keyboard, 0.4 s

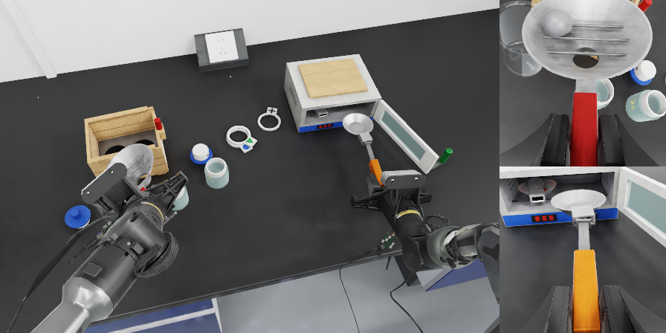R 284 711 455, -10 36 93, 99 0 11, 17. L -179 598 336, -19 72 66, 75 -33 58, 16. Camera 778, 0 82 57, 100 0 0

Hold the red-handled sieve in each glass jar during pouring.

R> a1 r2 w21 k2 l1 x14 L> a6 r2 w2 i1 e1 l7 x16
